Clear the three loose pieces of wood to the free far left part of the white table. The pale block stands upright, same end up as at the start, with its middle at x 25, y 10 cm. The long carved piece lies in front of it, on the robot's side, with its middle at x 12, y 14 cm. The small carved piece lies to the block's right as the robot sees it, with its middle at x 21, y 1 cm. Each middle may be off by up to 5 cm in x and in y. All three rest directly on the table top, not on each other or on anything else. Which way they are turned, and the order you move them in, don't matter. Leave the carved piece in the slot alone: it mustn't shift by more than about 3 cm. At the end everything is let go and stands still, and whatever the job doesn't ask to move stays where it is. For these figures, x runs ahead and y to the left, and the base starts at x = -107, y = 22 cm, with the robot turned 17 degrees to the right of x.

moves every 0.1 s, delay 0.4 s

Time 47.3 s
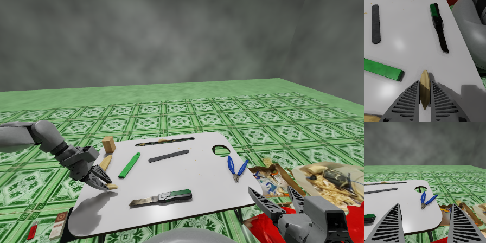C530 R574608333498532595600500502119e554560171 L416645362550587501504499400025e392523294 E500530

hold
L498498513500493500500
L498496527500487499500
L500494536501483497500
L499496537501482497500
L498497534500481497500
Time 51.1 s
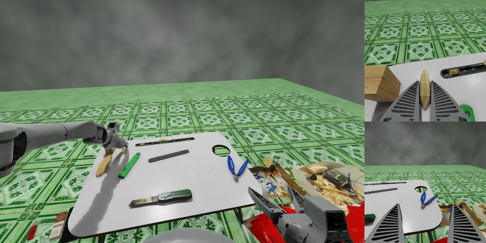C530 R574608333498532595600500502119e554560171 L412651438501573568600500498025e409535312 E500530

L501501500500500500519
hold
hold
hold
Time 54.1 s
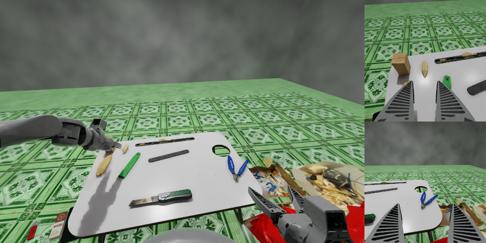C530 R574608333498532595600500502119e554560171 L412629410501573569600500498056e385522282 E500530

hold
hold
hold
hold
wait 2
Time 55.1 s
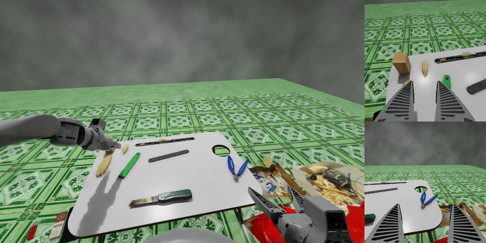C530 R574608333498532595600500502119e554560171 L412629409501573569600500498056e385522282 E500530

hold
hold
hold
hold
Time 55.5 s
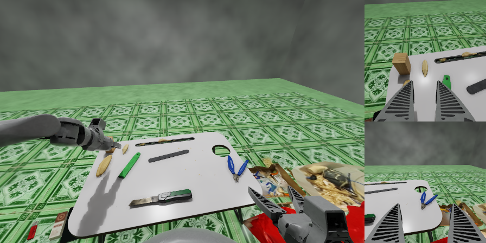C530 R574608333498532595600500502119e554560171 L412629409501573569600500498056e385522282 E500530

done
